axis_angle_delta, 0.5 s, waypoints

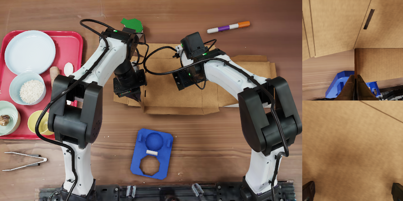R 395 -91 18, 22 9 -97, 37 -93 -1, 80. L 307 85 68, -38 -27 -88, 21 -96 21, 2. Camera 45 44 905, 29 0 -96, -2 -100 -1

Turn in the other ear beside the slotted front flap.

right position: -0.5 -0.2 -0.8; rotation: -0.52 0.85 0.00 1.8; gripper: 8.0
left position: 1.8 1.7 3.3; rotation: -0.91 -0.39 -0.14 2.9; gripper: 3.0
